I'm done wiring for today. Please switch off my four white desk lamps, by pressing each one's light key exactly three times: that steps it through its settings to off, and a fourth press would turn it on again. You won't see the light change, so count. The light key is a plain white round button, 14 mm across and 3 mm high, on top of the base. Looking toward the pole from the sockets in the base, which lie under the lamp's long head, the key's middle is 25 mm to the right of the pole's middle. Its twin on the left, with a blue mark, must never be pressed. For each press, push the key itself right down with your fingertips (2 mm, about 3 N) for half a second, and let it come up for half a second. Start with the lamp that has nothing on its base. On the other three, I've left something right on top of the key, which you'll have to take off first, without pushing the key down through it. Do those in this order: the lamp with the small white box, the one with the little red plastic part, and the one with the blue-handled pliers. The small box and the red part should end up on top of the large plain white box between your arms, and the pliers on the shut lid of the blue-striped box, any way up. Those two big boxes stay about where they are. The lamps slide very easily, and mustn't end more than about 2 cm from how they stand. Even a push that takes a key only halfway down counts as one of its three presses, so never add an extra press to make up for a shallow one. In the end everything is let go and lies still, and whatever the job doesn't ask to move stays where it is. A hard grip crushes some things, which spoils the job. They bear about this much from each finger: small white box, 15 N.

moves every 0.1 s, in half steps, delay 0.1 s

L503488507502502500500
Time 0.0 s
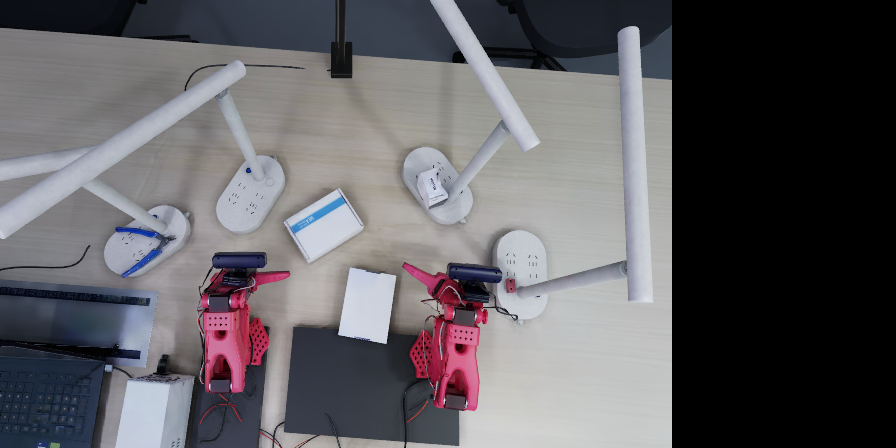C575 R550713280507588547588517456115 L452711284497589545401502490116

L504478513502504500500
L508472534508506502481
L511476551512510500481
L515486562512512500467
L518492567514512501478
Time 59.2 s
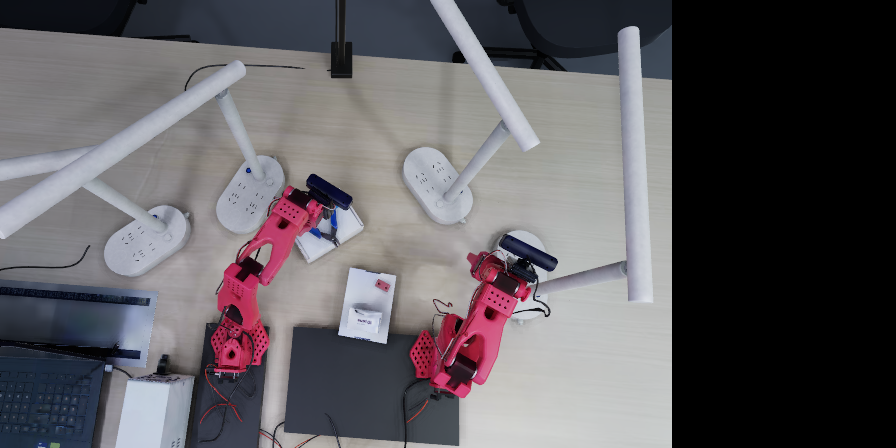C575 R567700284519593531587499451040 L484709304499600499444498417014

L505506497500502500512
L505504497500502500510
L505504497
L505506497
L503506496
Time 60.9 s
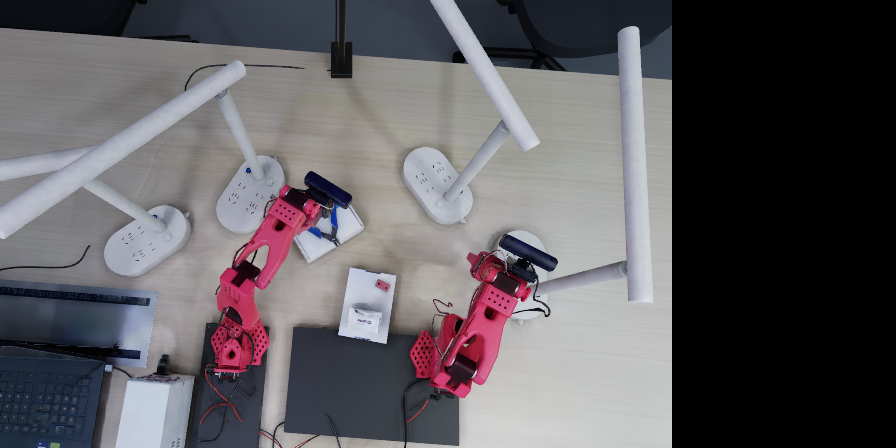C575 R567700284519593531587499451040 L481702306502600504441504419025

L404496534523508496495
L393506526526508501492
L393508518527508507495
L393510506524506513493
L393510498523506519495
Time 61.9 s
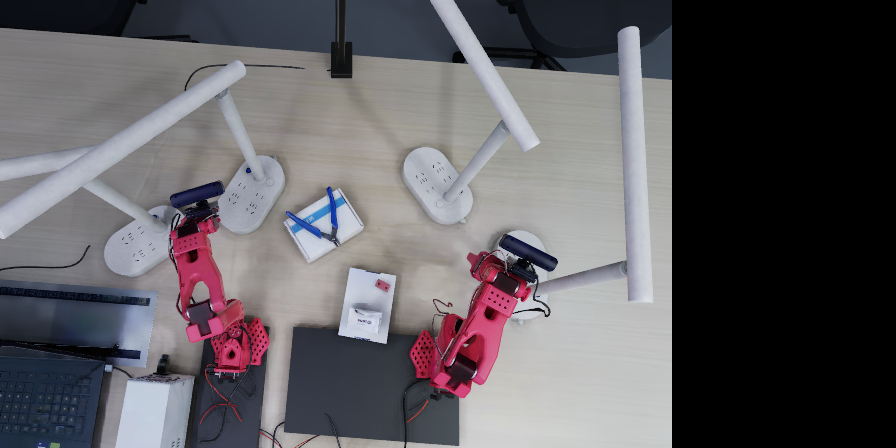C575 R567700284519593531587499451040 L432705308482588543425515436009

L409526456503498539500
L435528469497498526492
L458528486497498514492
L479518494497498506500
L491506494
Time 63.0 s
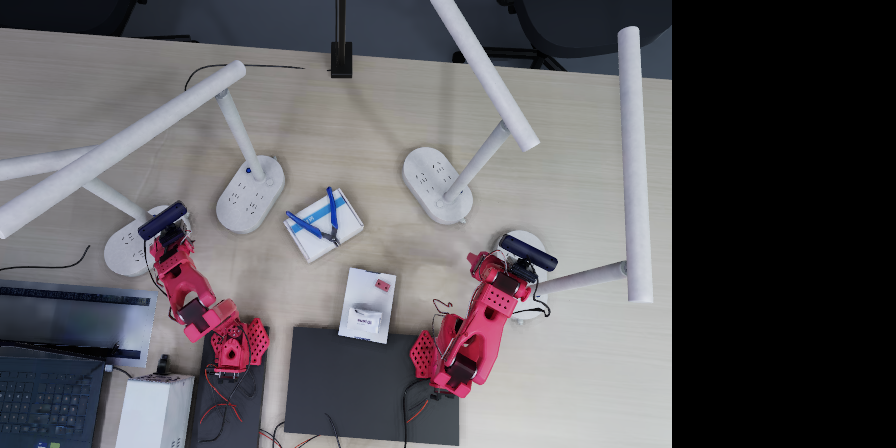C575 R567700284519593531587499451040 L415710302461580546422499437000

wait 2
L496504501
L493510503
L501520496496500497500
L506524491494500497500
L516538481486500489500
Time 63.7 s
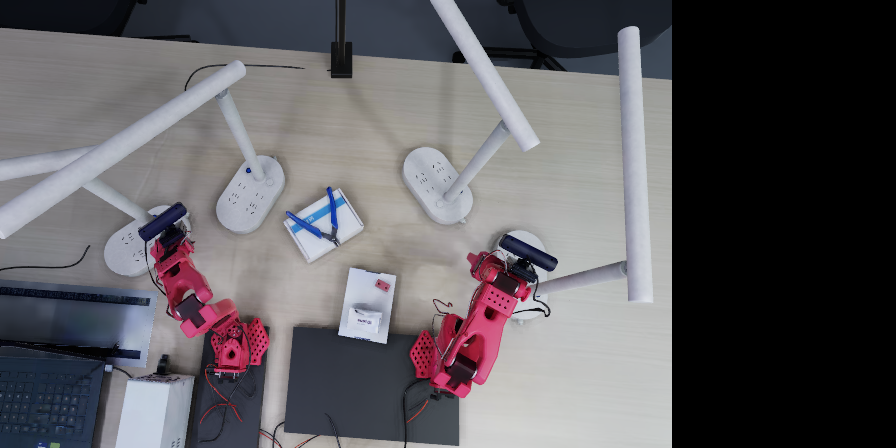C575 R567700284519593531587499451040 L414713302461580545423498437000

L526554468477500481500
L524546472479500482500
L519534477484500487500
L519534475484500487500
L519534477484500487500
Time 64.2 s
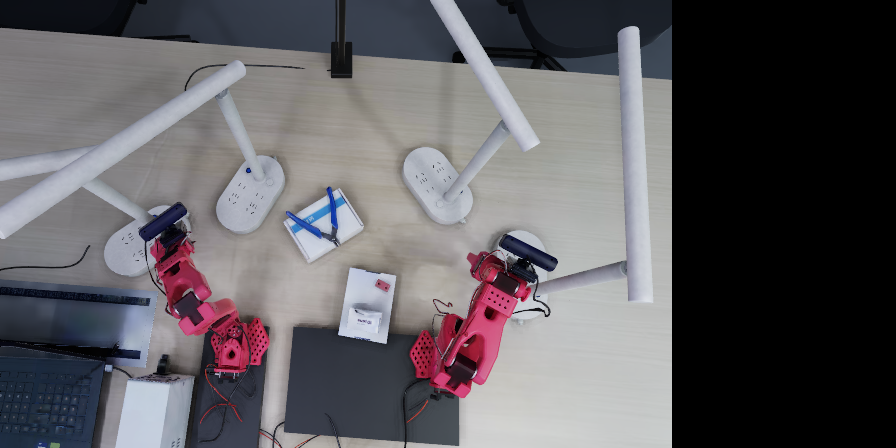C575 R567700284519593531587499451040 L414713302461580546423498437000

L519534477484500487500
L521534476484500487500
L521532476484500487500
L519534475484498487500
L503490494496498497500
L486442518512500511500
L491456513509500508500
L491472513511500508500
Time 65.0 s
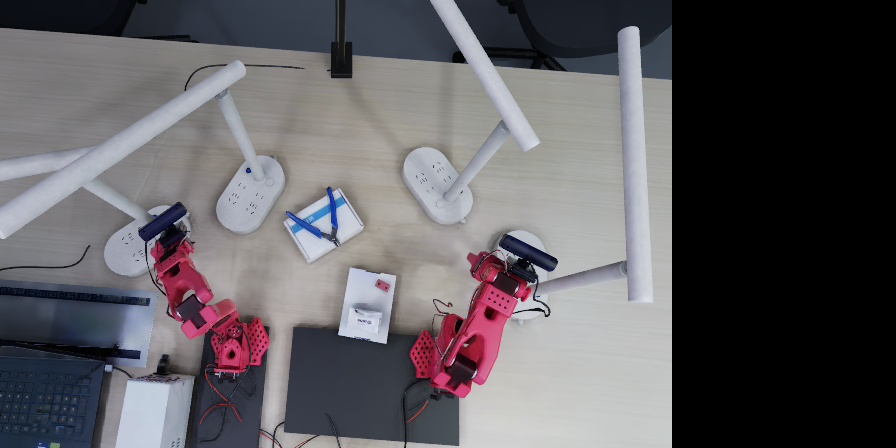C575 R567700284519593531587499451040 L415712301463582543422498437000

L494482509507500505500
L494482509507500505500
L495484507507500505500
L494484509507500505500
L495490505
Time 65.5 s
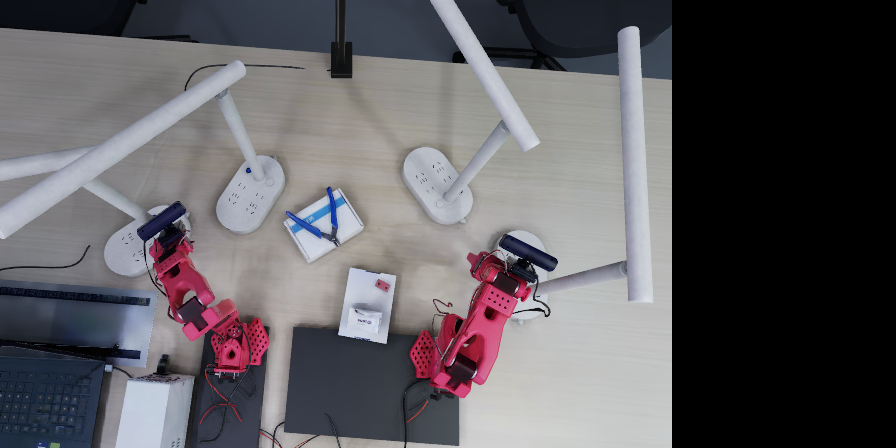C575 R567700284519593531587499451040 L414711301462581544422498437000

L497492504
L500506502
L498518502
L505524495496500497500
L511532486491500492500
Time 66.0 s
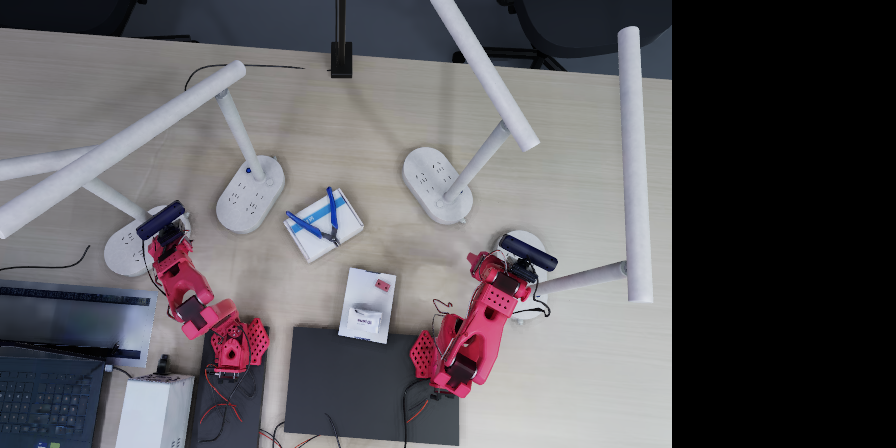C575 R567700284519593531587499451040 L414711302461580546422498437000

L519542477484500487500
L526554468477500481500
L524546472479500484500
L519536475484500487500
L519534475484500487500
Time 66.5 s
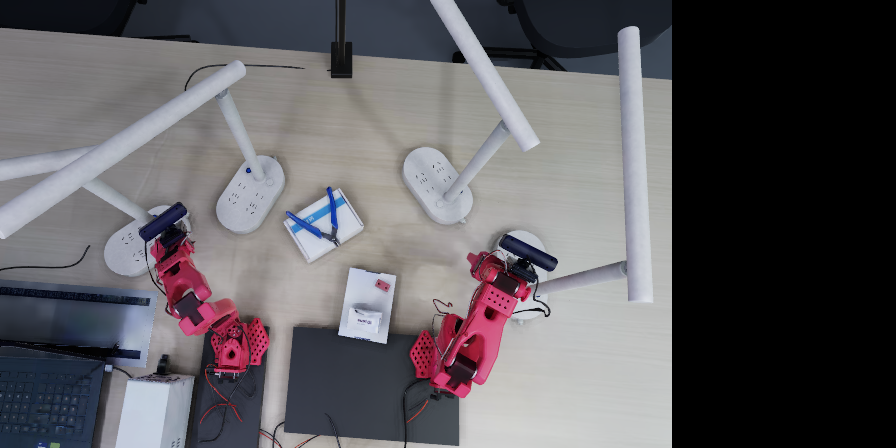C575 R567700284519593531587499451040 L414713302461580546423498437000

L519534477484500487500
L519534477484500487500
L519534475484500487500
L516528479486500489500
L516530479486500489500
L502486498500500500500
L486442518514500511500
L489456512509500508500
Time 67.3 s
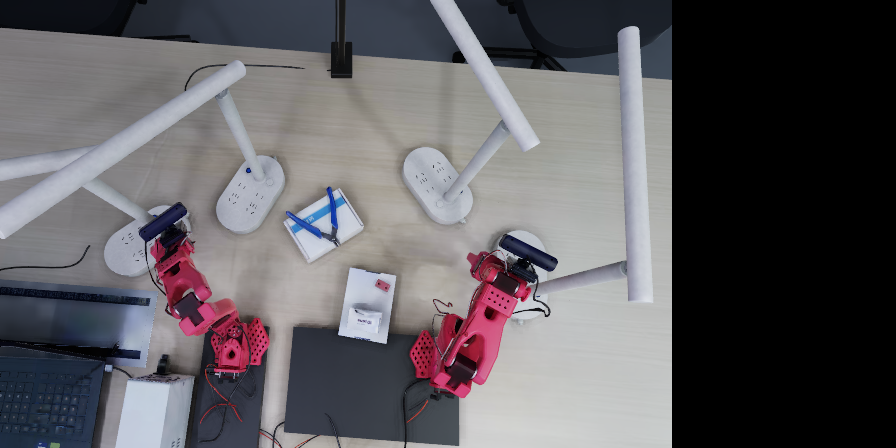C575 R567700284519593531587499451040 L415713301463582543422498437000

L490474510509500506500
L494482509507500505500
L494484509507500505500
L492484509507500505500
L492484509507500505500
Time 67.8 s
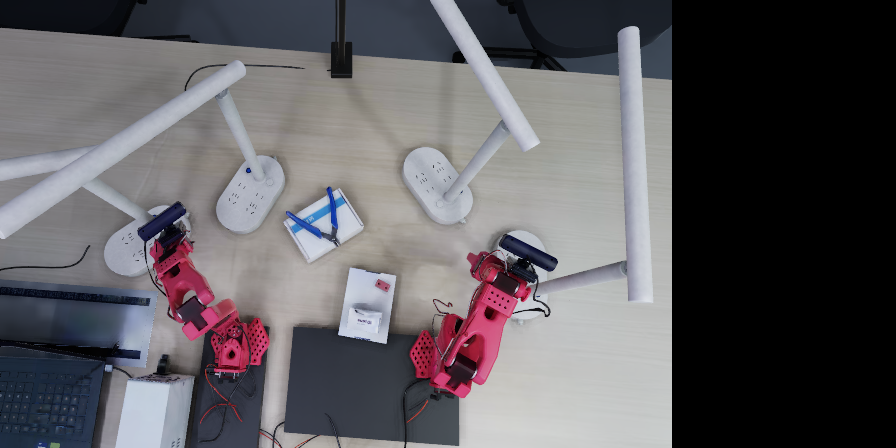C575 R567700284519593531587499451040 L414711301462582544422498437000

L495490505
L497494504
L500506502
L498516502
L505528493496500497500
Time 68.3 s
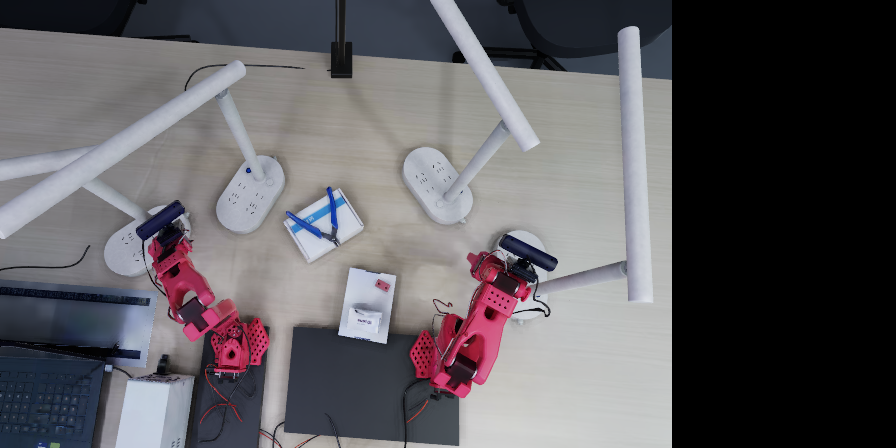C575 R567700284519593531587499451040 L413710302460579547423498437000

L513534486489500492500
L519542477482500486500
L524554468477500481500
L522546472481500484500
L519536477484500487500
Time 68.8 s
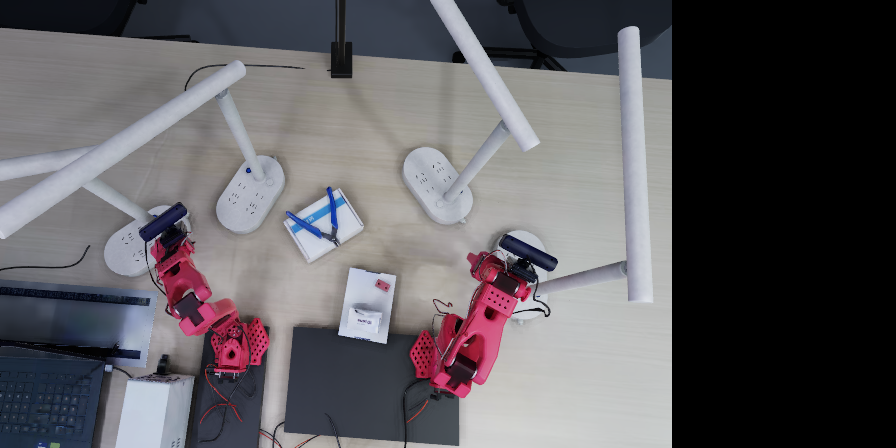C575 R567700284519593531587499451040 L414713302461580546423498437000

L519534477484500487500
L519534475484500487500
L519534475484500487500
L519534477484500487500
L518530479486500487500
L518530479486500487500
L500484498498500500500
L487438516512500511500
L489452512511500508500
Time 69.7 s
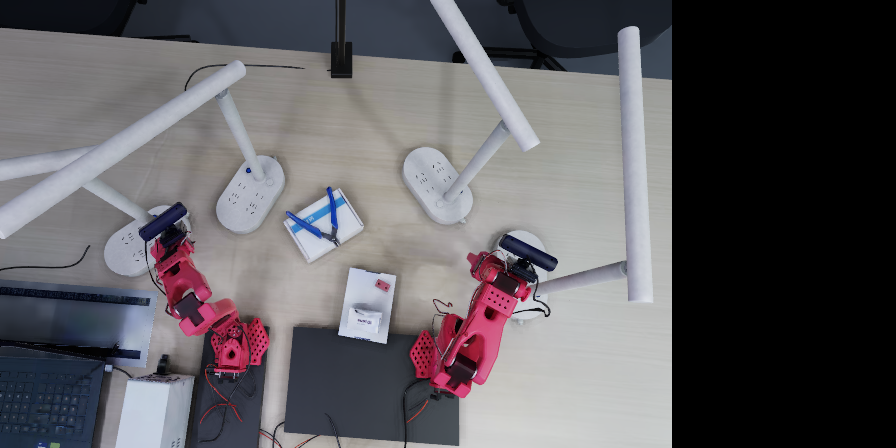C575 R567700284519593531587499451040 L415713300463583542422498437000

L492474511509500506500
L495488507506500503500
L495488507505500505500
L495486507505500505500
L495486507505500505500
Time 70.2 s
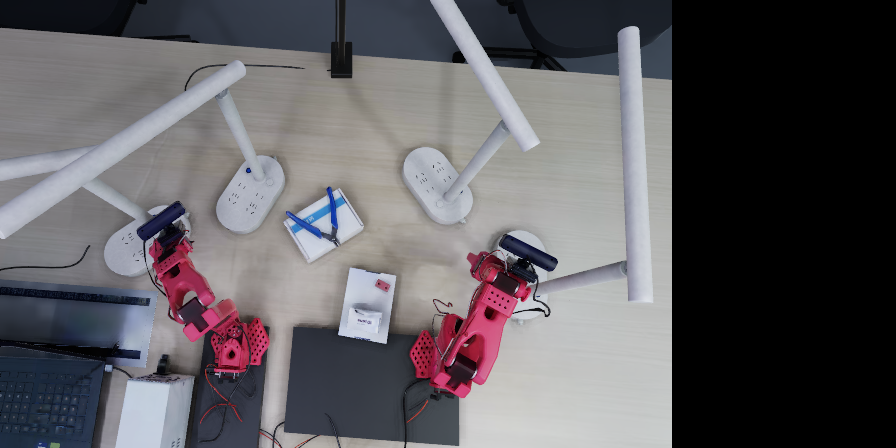C575 R567700284519593531587499451040 L414711301462582544422498437000

L495490505
L497494504
L500496502
hold
hold
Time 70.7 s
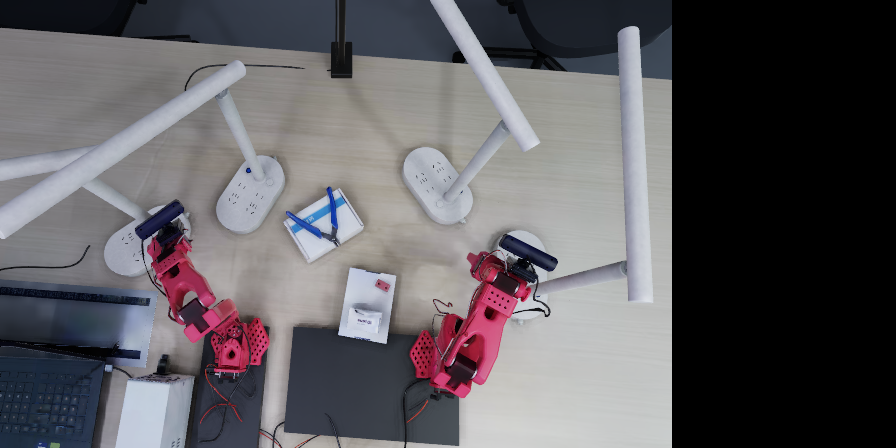C575 R567700284519593531587499451040 L414710302461580545422498437000

hold
L511490496498502500514
L522480490498506498506
L543470490491514494512
L561468489484522489507
L577468492476532485525
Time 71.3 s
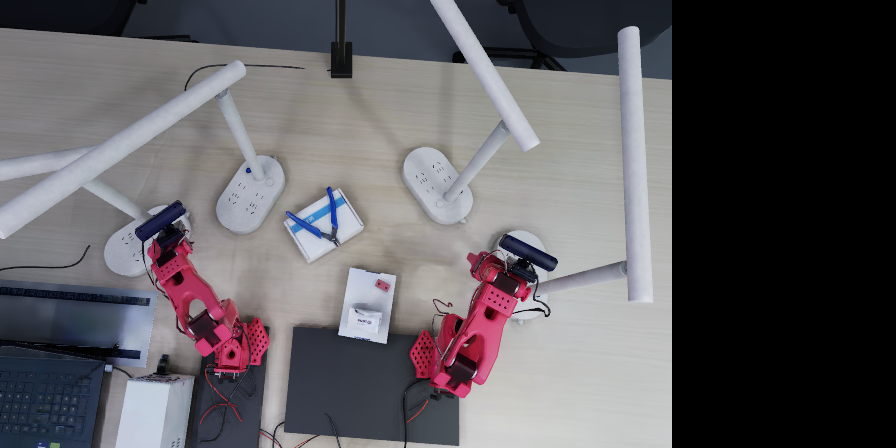C575 R567700284519593531587499451040 L421704299467584542419498442012

L583466492472536485521
L562474494480528488521
L540484493487520493510
L521494496493512497505
L510496502498506500500
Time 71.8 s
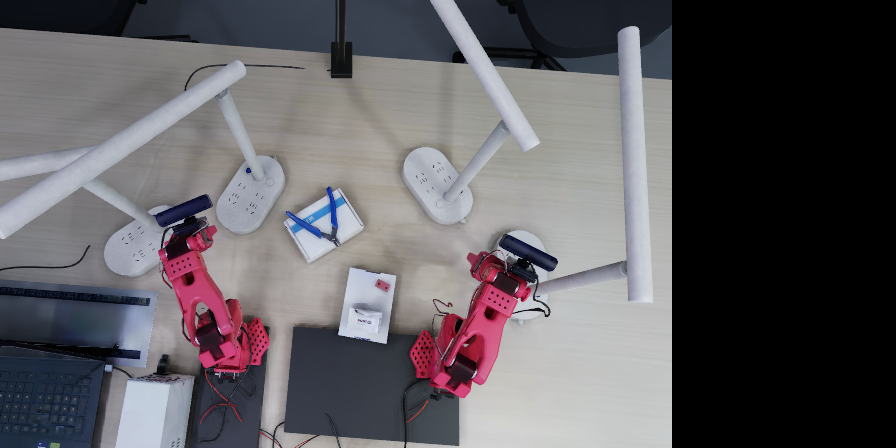C575 R567700284519593531587499451040 L433698297483593533409498459039

L506500503
L506500501
L506502501
L506500501
hold
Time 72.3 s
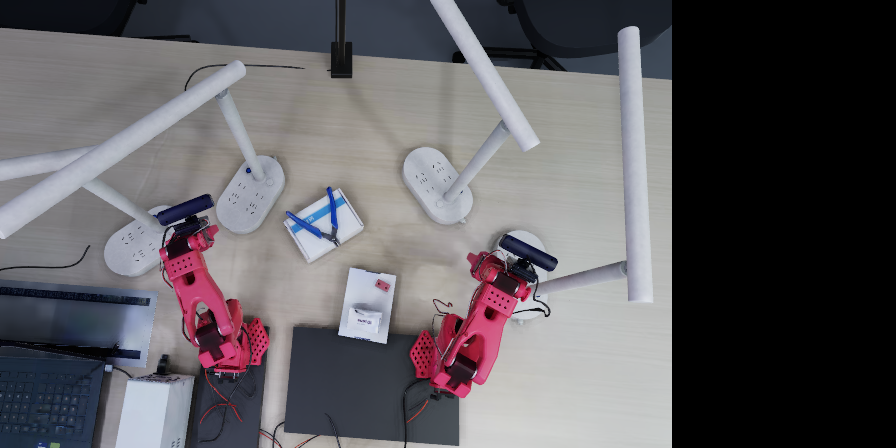C575 R567700284519593531587499451040 L434698297483593533408498460039

hold
hold
hold
hold
hold
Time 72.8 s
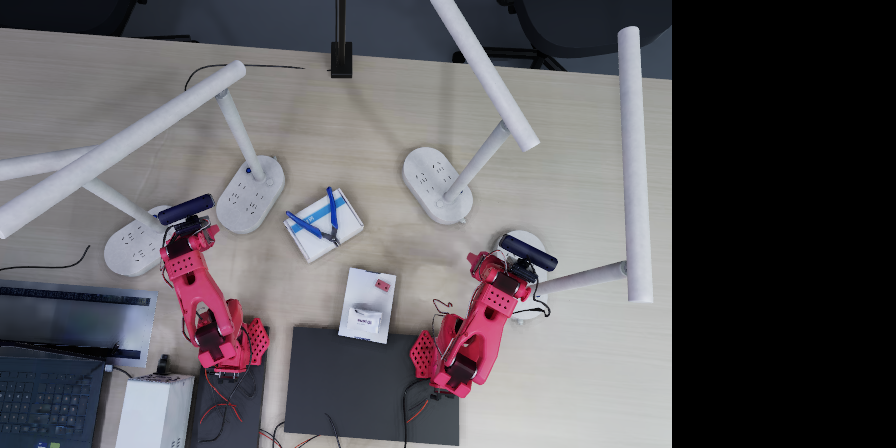C575 R567700284519593531587499451040 L434698297483593533408498460039

hold
hold
hold
hold
hold
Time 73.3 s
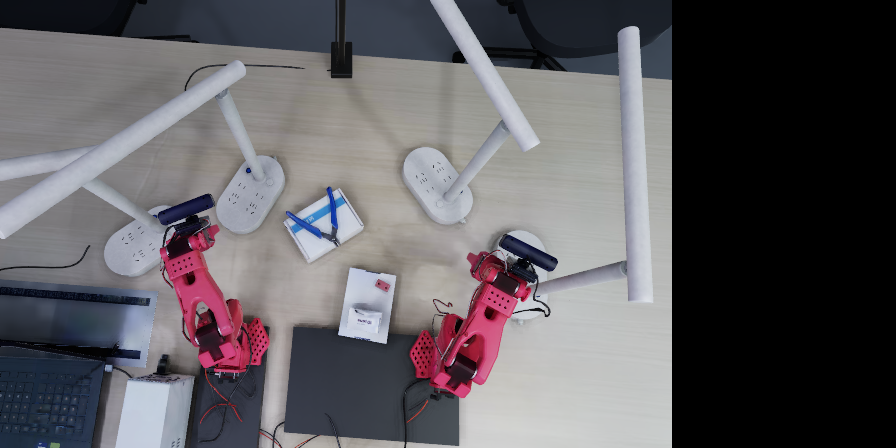C575 R567700284519593531587499451040 L434698297483593533408498460039

hold
hold
hold
hold
hold
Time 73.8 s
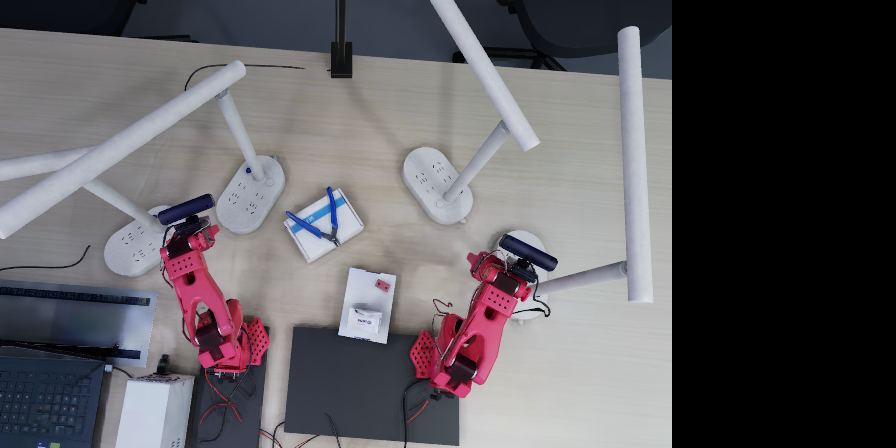C575 R567700284519593531587499451040 L434698297483593533408498460039

done
